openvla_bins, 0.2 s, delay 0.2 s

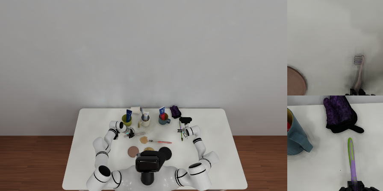R 328 309 1523, -2 20 98, 100 2 1, 12. L -93 342 1530, 38 42 82, -14 -85 50, 10. Camera 1469, 1 -57 -82

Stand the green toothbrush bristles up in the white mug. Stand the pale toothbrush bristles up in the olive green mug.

120 118 119 119 123 155 0 128 113 109 131 128 133 0
